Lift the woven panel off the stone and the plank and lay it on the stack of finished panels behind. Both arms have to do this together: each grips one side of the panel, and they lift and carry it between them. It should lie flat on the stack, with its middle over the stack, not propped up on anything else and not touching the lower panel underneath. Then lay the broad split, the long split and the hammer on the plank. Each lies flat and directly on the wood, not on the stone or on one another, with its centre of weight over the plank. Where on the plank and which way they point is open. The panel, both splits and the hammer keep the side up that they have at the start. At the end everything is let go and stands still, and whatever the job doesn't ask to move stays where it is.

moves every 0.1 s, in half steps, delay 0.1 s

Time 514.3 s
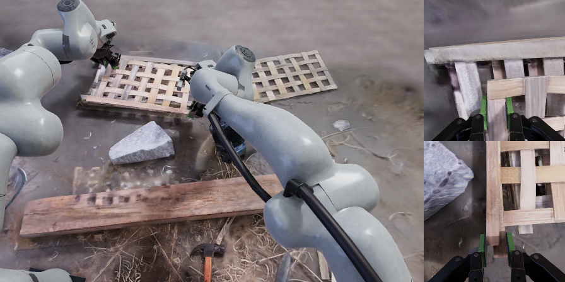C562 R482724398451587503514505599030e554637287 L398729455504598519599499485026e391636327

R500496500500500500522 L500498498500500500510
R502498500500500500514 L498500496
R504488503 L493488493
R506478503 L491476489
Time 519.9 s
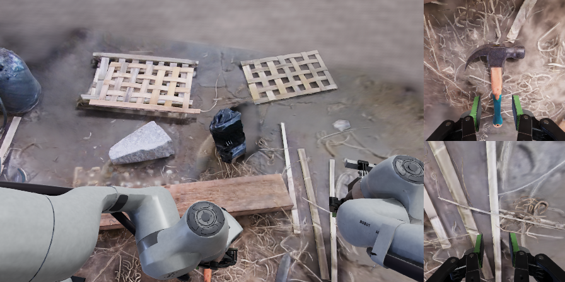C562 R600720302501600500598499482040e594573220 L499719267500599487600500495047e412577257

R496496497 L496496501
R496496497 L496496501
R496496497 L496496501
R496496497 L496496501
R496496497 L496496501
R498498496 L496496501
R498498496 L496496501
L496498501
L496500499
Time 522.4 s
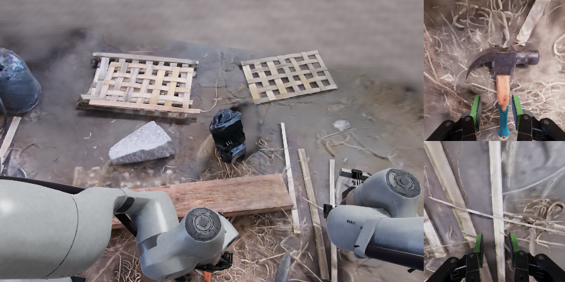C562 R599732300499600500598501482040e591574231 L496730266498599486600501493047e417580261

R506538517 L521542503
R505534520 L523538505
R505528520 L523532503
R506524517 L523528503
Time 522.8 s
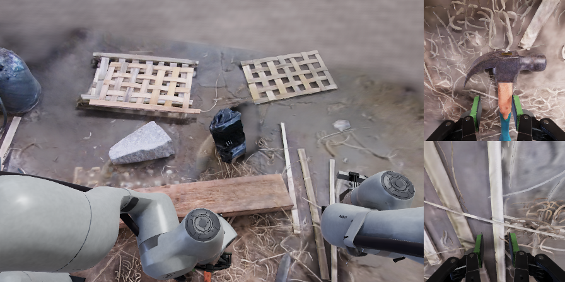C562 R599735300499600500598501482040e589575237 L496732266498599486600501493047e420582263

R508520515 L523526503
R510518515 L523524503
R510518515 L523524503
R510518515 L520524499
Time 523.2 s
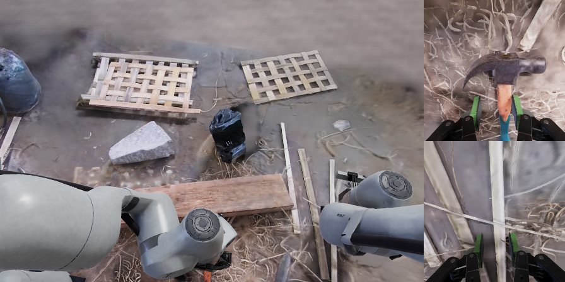C562 R599735300499600500598501483040e589576238 L497733267499599486600500494047e421583264

R508518513500500498488 L516522498498500500492
R505516507498500498488 L510514497498500500492
R501512504498500498481 L504506499500500500481
R500506502500500500492 L500498500500500500489
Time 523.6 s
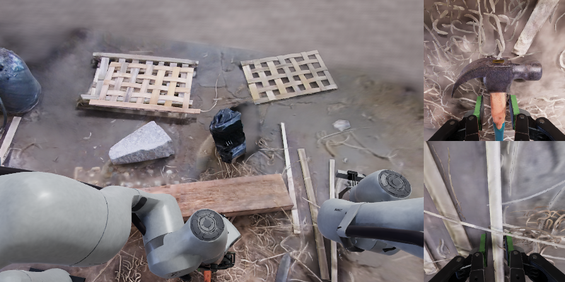C562 R600737302500600500599500483027e588577241 L499737266499599485600500494039e424585266

R500500500500500500485 L496492502502500500478
R499500496500500500492 L496492501502500500489
R498500496500500500481 L494492501502500500473
R499500494500500500483 L494492501502500500476
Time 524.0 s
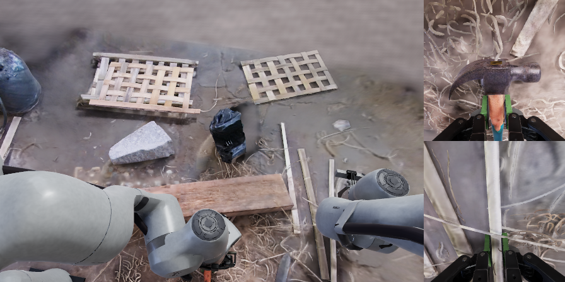C562 R600738302500600500599500483017e587577243 L500737266499599485600500494024e425585266

R499500494500500500483 L494492501502500500476
R499500494500500500483 L494492501502500500476
R499500494 L494492501
R499500494 L494492501
R499500494 L494492501
R499500494 L494492503
R499500494 L496494502
R499500494 L496496502
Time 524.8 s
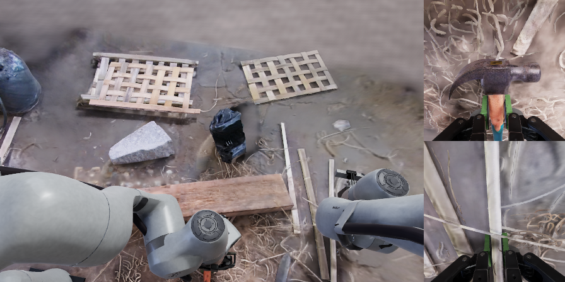C562 R600738302500600500599500483017e587577243 L499736266499599486600500494024e424585266

R499500494
R499500494
R499500494
R499500494
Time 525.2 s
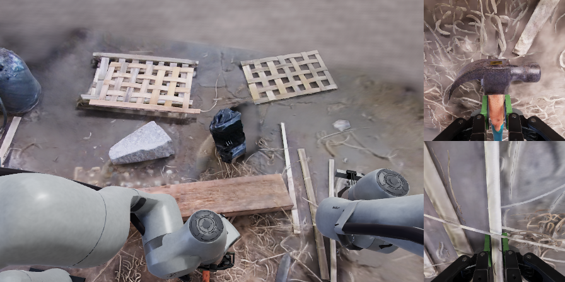C562 R600738302500600500599500483017e587577242 L499736266499599486600500494024e422583265

R499500494
R498482496 L500482500498502500490
R498464498500502502490 L496464499498504500490
R492420499500506502490 L492424501498518500490
R486378498500508502490 L486388504498532500490
R454350504502522504490 L464368517496556501490
R424338508505536505490 L445360529496572499490
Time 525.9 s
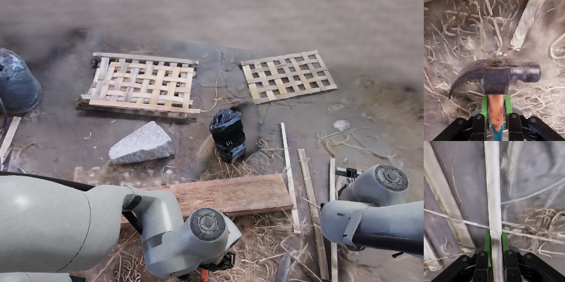C562 R598730303501600498598499480017e590575233 L497726268496599488598501481024e416580260

R384366509504544503490 L410388550494584499490
R356402509504546499490 L379420566494588499490
R336440509502544498490 L356458575494586499490
R328466512500544498490 L347480580492584499490
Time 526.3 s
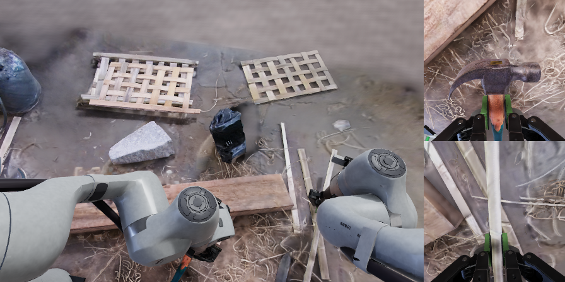C562 R578714304499600501591501459017e591572218 L483711278491599491581503441024e401574251

R325480517498552498490 L345492581492578497490
R328484524496560499490 L347494582492574497490
R326490531492576497490 L350492584492570497490
R325496533490586497490 L350492590494568497490
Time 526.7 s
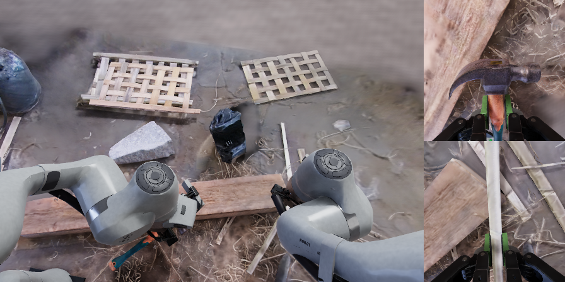C562 R550712305499600502577502436017e585573220 L460712291488599492554499416024e391572245

R323500535488592498490 L356492589494562497490
R323502537488592498490 L360494587494556497490
R341508535490584497490 L384502573494550497490
R361510534490576497490 L405510563493548495490
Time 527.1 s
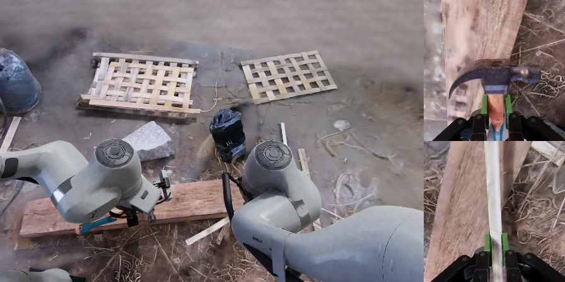C562 R524713307500600499542499409017e576575230 L438712303486599492528496404024e385572242

R405524530492562497490 L443524542496538497490
R443534528492552497490 L471538528498528496490
R477536523494534497490 L490540515500518498490
R493534521496520499490 L500544512498512498490
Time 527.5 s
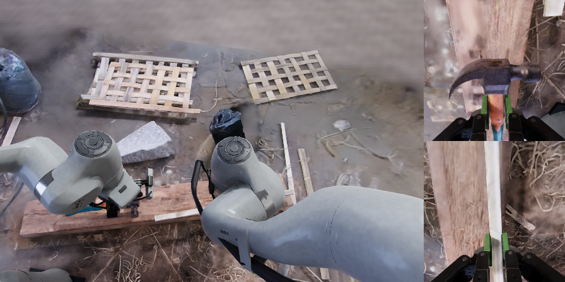C562 R512719308500600495517495402017e569579240 L430715307487599493515495401024e383572243

R497524521500512500490 L502540514498508500490
R499514522500508500490 L504536516496508501490
R501506522502508500490 L504530518496506501490
R501504522502506500490 L504528518498506500490
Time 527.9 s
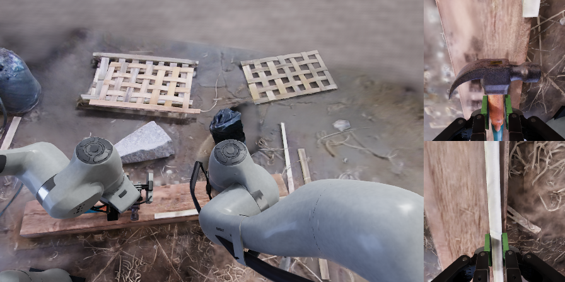C562 R511724308500600493514493401017e567581244 L430719306487599493513495401024e385572246

R501498522502506500490 L504522518
R503498520 L502516518
R503498520 L502512518
R503498520 L502510518
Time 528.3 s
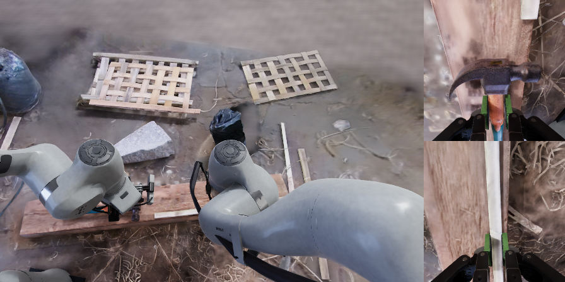C562 R511724308500600494514494401017e567581244 L430721307487599493512495401024e387572248

R503498520 L502510518
R505498520 L502510518
R504498516 L502508516
R505498509 L504506512
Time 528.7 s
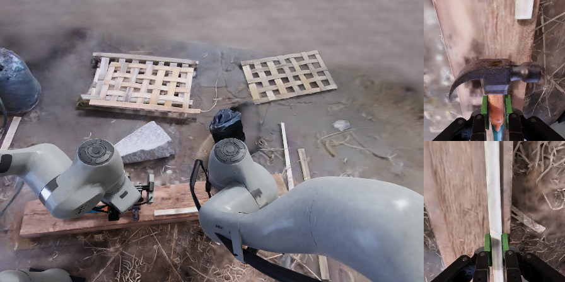C562 R511724310500600494512494401017e566581245 L430722308487599493512495401024e388572249

R504496503 L507502509
R504496499 L507500505
R504496498 L504498501
R504496498
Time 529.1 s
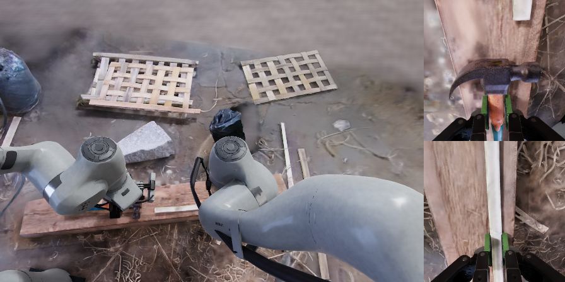C562 R511724311500600494511494401017e566581245 L431722309487599493511494401024e389572251

R504496498 L498498498
R504496498 L498498496
R504496498 L498498496
R504496498 L498498496
R504496498 L498498496
R502496498 L498498496
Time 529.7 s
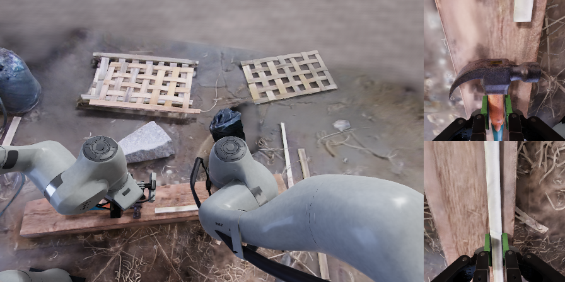C562 R511724311500600494511494401017e566581245 L431723309487599493511494401024e389572251

R502496498 L498498496
L498498496
L498498496
L498498496
L498498496
L498498496
L498498496
L498496498
L498496498
L500496498
